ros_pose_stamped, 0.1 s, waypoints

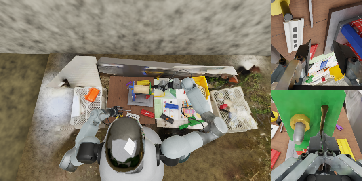R 479 -157 232, 7 87 -50, 100 -7 2, 3. L 299 93 112, 29 -55 -78, 92 -6 39, 34. Camera 63 -34 1337, 33 1 -94, 3 -100 0
right_pose: {position: {x: 0.4794, y: -0.1573, z: 0.2318}, orientation: {x: -0.631, y: -0.591, z: -0.372, w: 0.337}}
right_gripper: {position: 0.0029}
left_pose: {position: {x: 0.2992, y: 0.0925, z: 0.1121}, orientation: {x: 0.724, y: 0.606, z: -0.067, w: 0.323}}
left_gripper: {position: 0.0343}

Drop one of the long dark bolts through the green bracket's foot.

right_pose: {position: {x: 0.4785, y: -0.1570, z: 0.2230}, orientation: {x: -0.630, y: -0.592, z: -0.373, w: 0.337}}
right_gripper: {position: 0.0000}
left_pose: {position: {x: 0.2993, y: 0.0927, z: 0.1119}, orientation: {x: 0.726, y: 0.601, z: -0.069, w: 0.327}}
left_gripper: {position: 0.0354}
